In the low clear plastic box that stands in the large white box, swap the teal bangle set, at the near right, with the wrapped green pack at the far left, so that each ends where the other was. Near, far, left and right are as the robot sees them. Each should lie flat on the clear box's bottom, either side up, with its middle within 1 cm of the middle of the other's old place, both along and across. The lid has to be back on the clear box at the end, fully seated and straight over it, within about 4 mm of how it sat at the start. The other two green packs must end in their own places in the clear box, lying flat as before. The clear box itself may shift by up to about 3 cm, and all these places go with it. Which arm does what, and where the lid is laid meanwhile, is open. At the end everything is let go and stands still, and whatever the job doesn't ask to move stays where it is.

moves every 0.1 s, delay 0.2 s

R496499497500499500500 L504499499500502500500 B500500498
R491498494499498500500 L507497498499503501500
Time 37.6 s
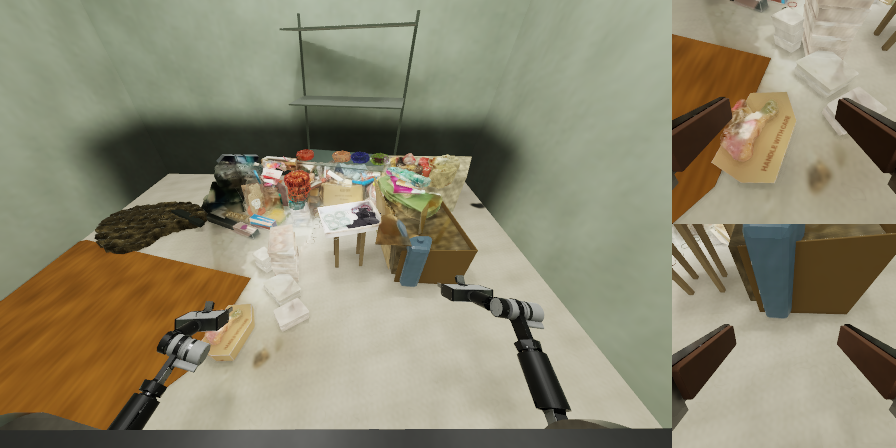C539 R620702398501567574600502497074e623664258 L386715379499569573600499503074e381667240 E500539

R481496488498495499500 L514493497498507502495
R473494482497493498500 L522490496498511502495
R464492476496492498500 L529486494498514502493
R456490472496490498500 L535483492497517503494
R448488466496487497500 L540481491496520504492
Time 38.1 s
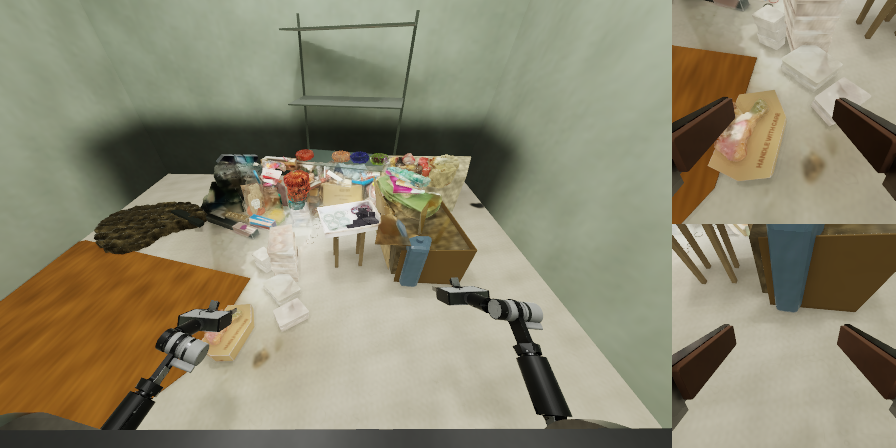C539 R607699389495571571600500508074e621665255 L396711376509571569599501486067e374665243 E500539

R442486462495486497500 L544479490496522504493
R437485460494485497500 L548476489496523505490
R434484458494484497500 L552475489496525505492
R432483456494484497500 L554473489496526504489
R430483456494484497500 L554473489495526505491
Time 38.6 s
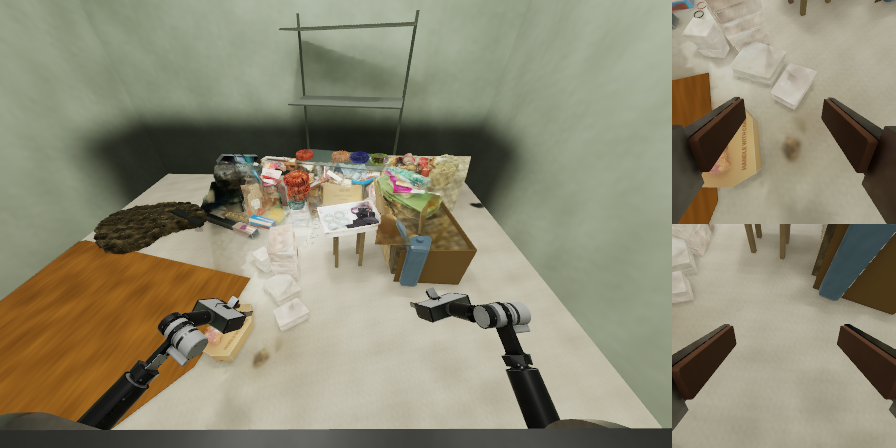C539 R574692368481579559594497535074e613666251 L422699369530579554583506445053e363661257 E500539

R431483457495484497500 L553473489495526505489
R432482457495484497500 L552473490496525504491
R436483460494485497500 L549475491496524504491
R440484463495485497500 L547476491496523504493
R446486466496487498500 L542478492497520504492
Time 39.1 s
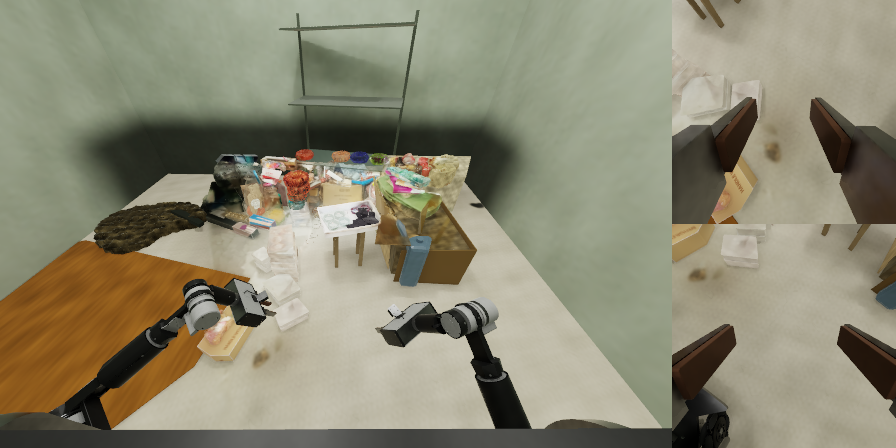C539 R540684346471586543580497560074e599665253 L448687362542586529550505413035e364654282 E500539

R452488470496489498500 L537480493498517503494
R461490476497491498500 L530484494498514502494
R468491481497492499500e488494514 L525487495498512502500e518485525
R479495487498495499495e497496516 L517491497499508501500
R489497493500498499495 L510495499499504501500
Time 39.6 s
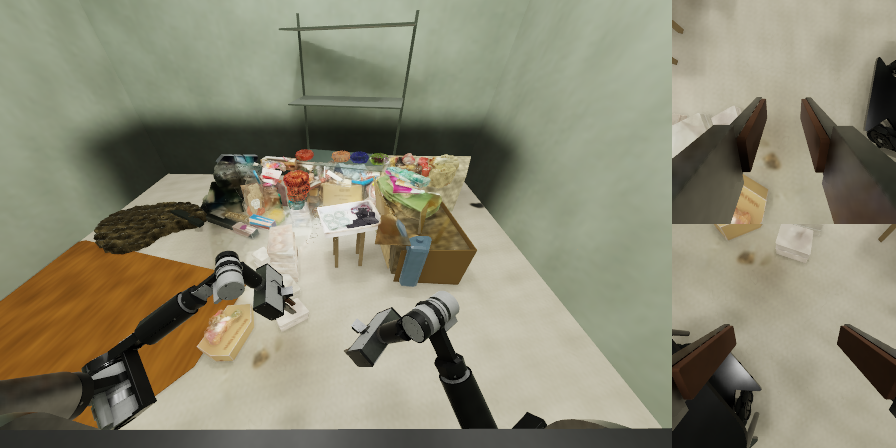C539 R513677328467590527564500577074e584661258 L469677357543590507515500401023e375644303 E500539

R495498496 L505498500
L501499501
hold
hold
B505498501
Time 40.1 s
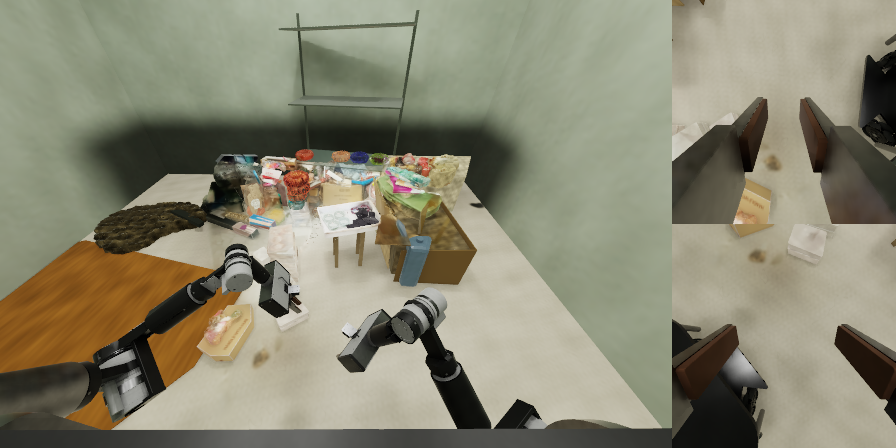C539 R510676326467591527562500578070e583660262 L471676357542591505512500401022e379642307 E500539

B509496502
B514494503
B517492503
B519492504
B519492504
B519492504
B519492504
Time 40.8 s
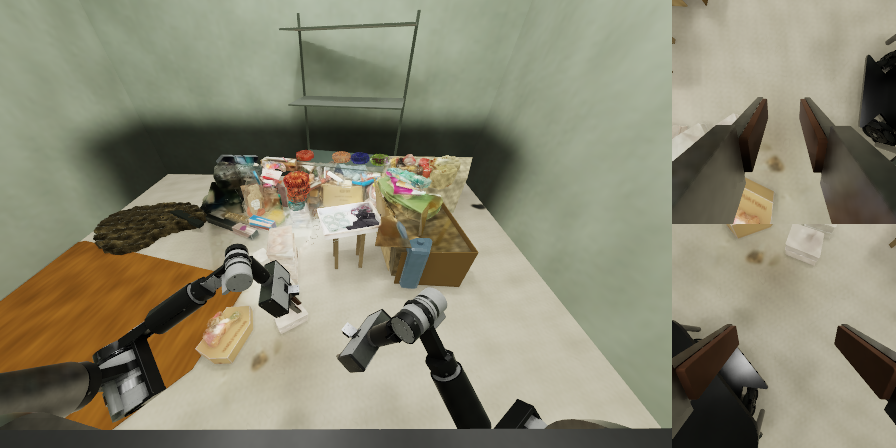C539 R510676326467591527562500578070e582660262 L471676357542591505512500401022e379642307 E500539

B519491504
B520491505
B520491504
B520492504
B519492504
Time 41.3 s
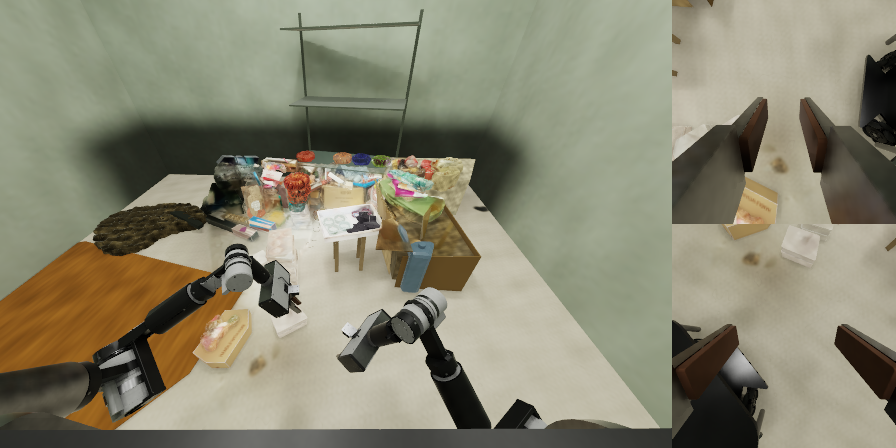C539 R510676326467591527562500578070e582660262 L471676357542591505512500401022e379642307 E500539

B519492505
B519492505
B519491504
B519491504
B519491504
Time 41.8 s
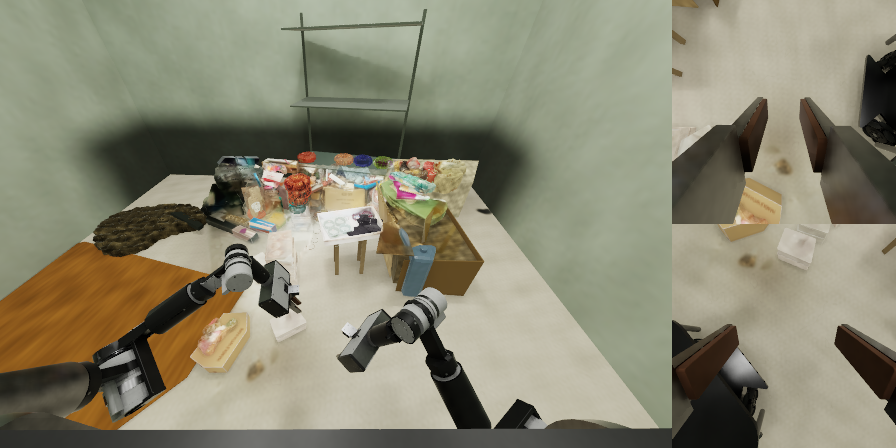C539 R510676326467591527562500578070e583660262 L471676357542591505512500401022e379642307 E500539

B519492505
B519492504
B520492504
B520492504
B520491504
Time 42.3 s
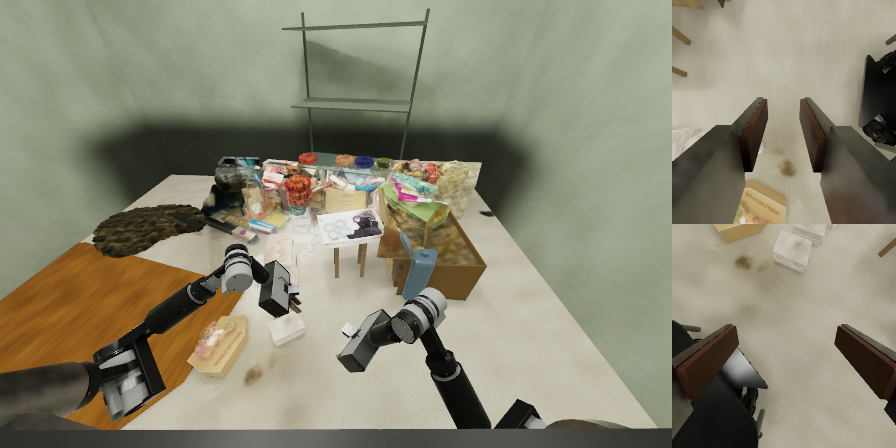C539 R510676326467591527562500578070e583660262 L471676357542591505512500401022e379642307 E500539

B519491505
B519491505
B519492504
B519492504
B519492504
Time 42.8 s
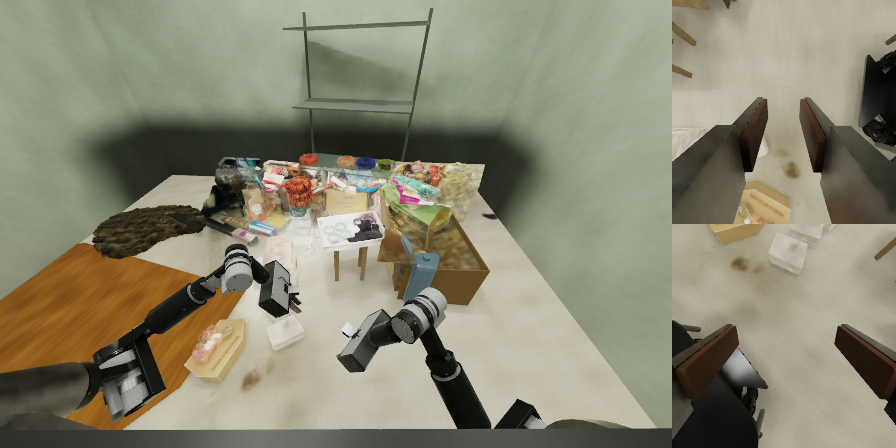C539 R510676326467591527562500578070e582660262 L471676357542591505512500401022e379642307 E500539

B519491504
B519491504
B519491505
B519492505
B519492504
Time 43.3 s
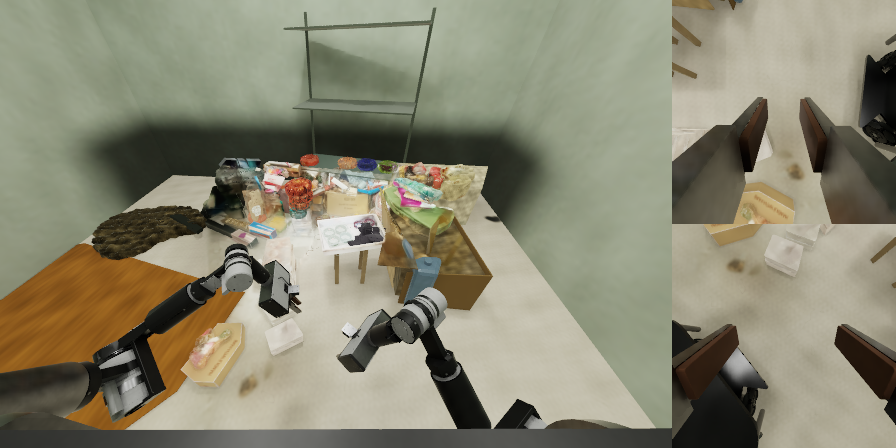C539 R510676326467591527562500578070e582660262 L471676357542591505512500401022e379642307 E500539

B519492504
B520492504
B520491505
B520491505
B519491504
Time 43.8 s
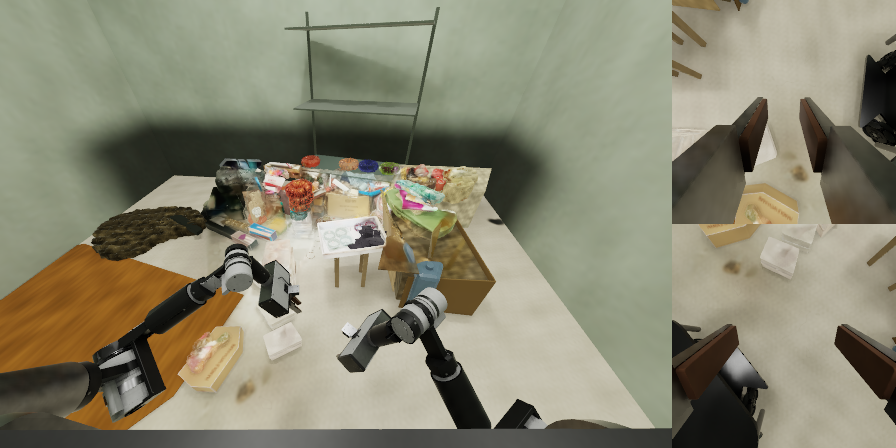C539 R510676326467591527562500578070e583660262 L471676357542591505512500401022e379642307 E500539

B519491504
B519492504
B519492504
B519492504
B519492505
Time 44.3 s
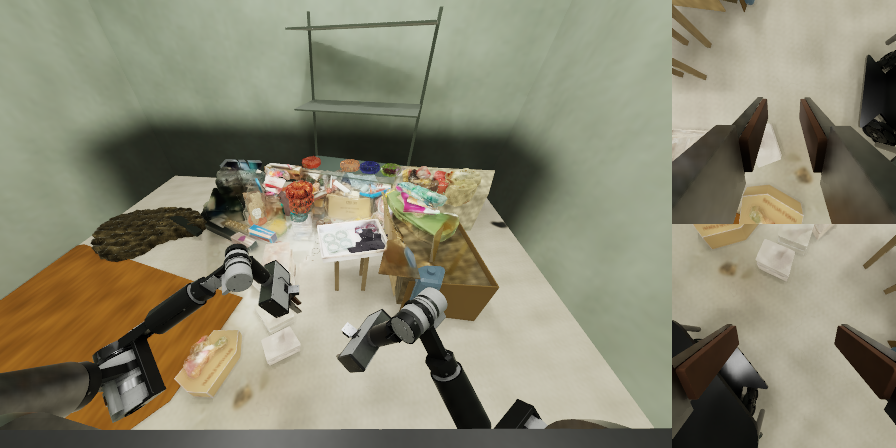C539 R510676326467591527562500578070e583660262 L471676357542591505512500401022e379642307 E500539

B519491505
B519491504
B519491504
B519491504
B519492505
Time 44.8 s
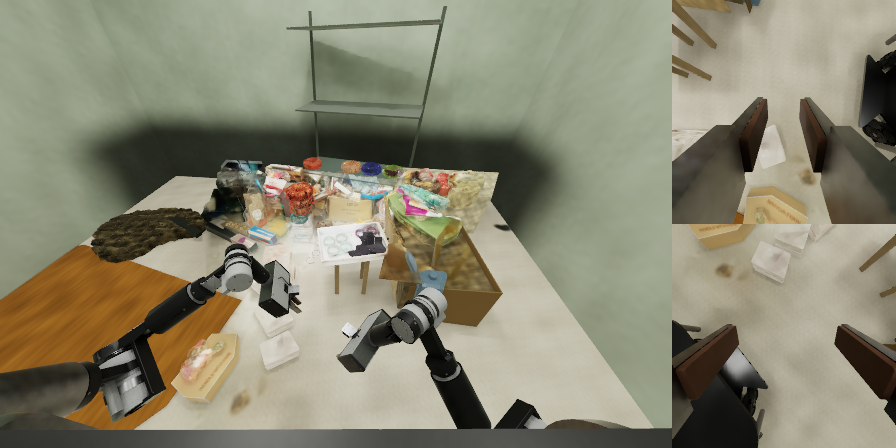C539 R510676326467591527562500578070e582660262 L471676357542591505512500401022e379642307 E500539

B519492504
B520492504
B520491504
B520491504
B519491505
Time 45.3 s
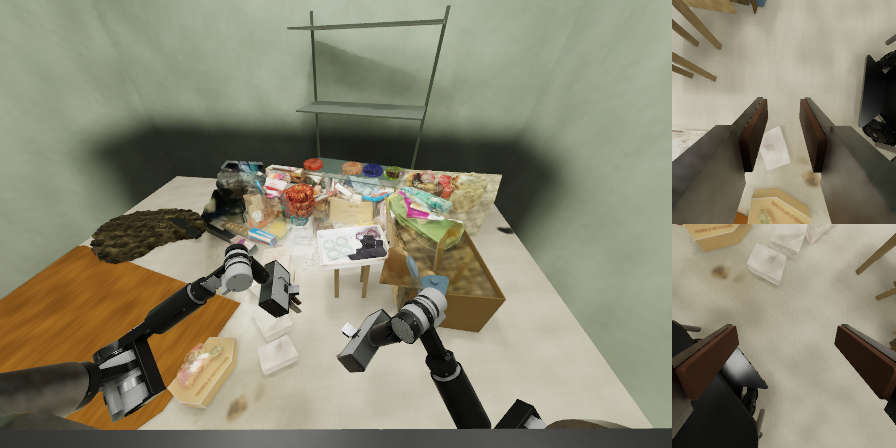C539 R510676326467591527562500578070e583660262 L471676357542591505512500401022e379642307 E500539

B519491505
B519492504
B519492504
B519492504
B519491504
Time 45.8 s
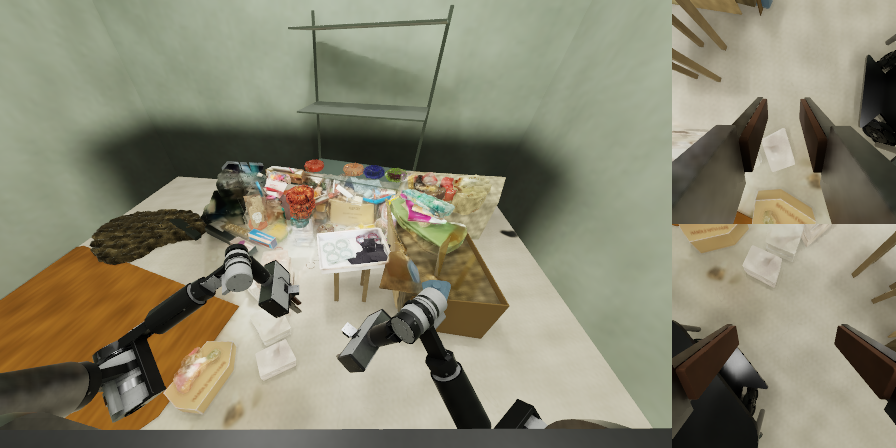C539 R510676326467591527562500578070e583660262 L471676357542591505512500401022e379642307 E500539

B519491505
B519491505
B519491505
B519492504
B519492504
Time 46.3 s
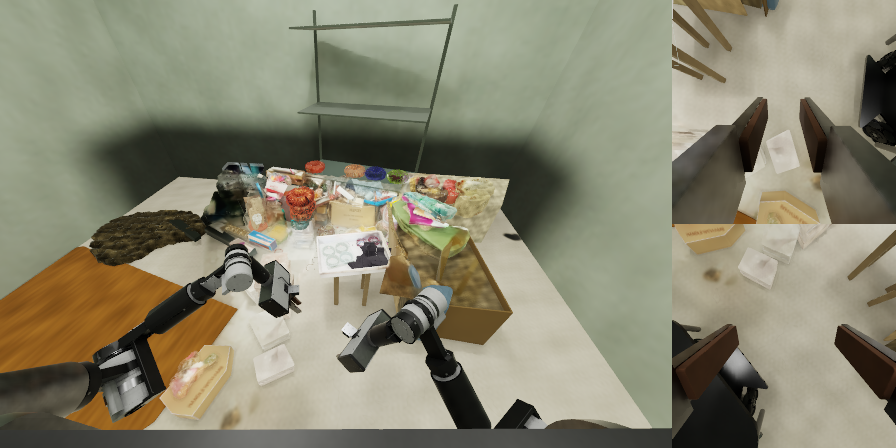C539 R510676326467591527562500578070e582660262 L471676357542591505512500401022e379642307 E500539

B519492504
B519491504
B519491504
B519491504
B519491504
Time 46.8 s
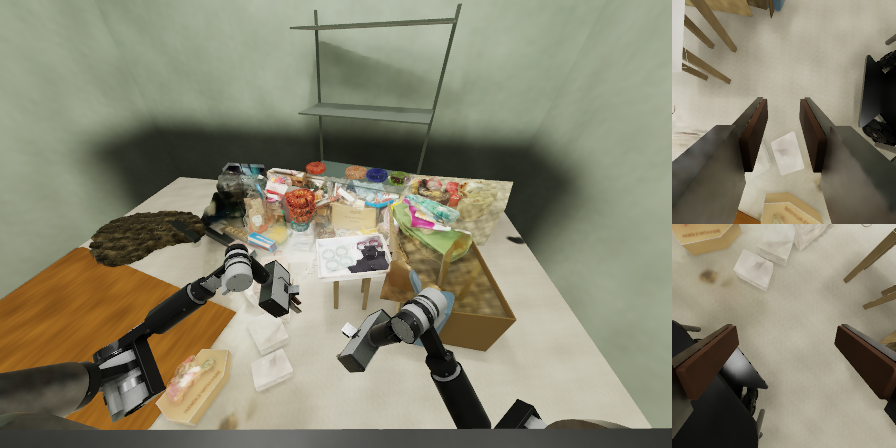C539 R510676326467591527562500578070e582660262 L471676357542591505512500401022e379642307 E500539

B520491505
B520492505
B520492504
B519492504
B519491504
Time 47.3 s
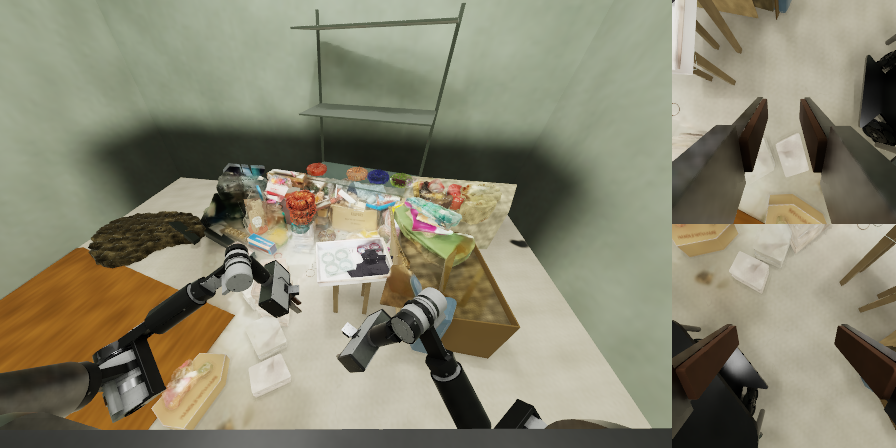C539 R510676326467591527562500578070e583660262 L471676357542591505512500401022e379642307 E500539

B519491505
B519491505
B519491504
B519491504
B519491504
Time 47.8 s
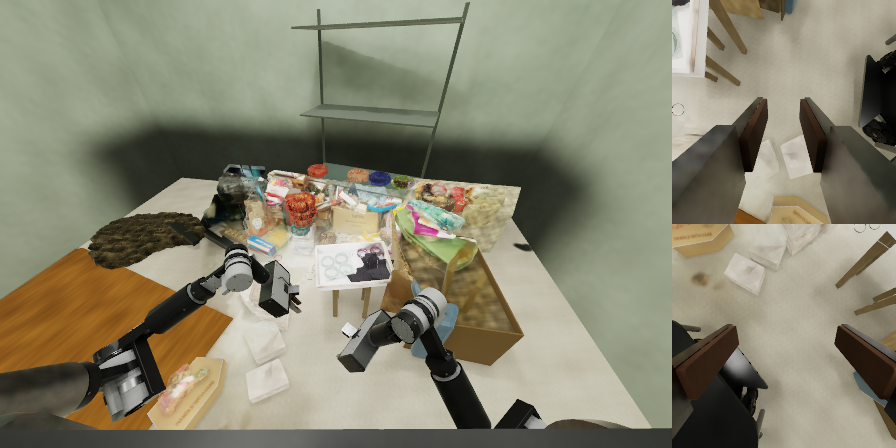C539 R510676326467591527562500578070e582660262 L471676357542591505512500401022e379642307 E500539

B519492504
B519492505
B519492505
B519491504
B519491504
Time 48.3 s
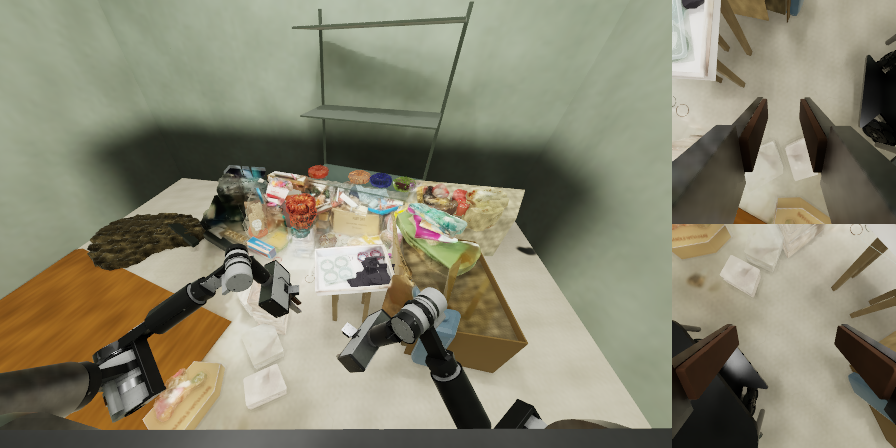C539 R510676326467591527562500578070e583660262 L471676357542591505512500401022e379642307 E500539

B519491504
B519491504
B519491504
B519491505
B519492505
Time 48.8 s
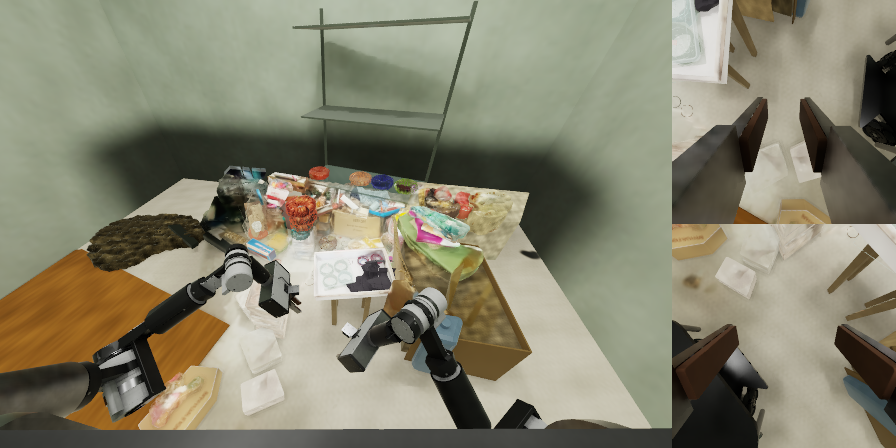C539 R510676326467591527562500578070e582660262 L471676357542591505512500401022e379642307 E500539

B519492504
B519492504
B519491504
B519491504
B519491505
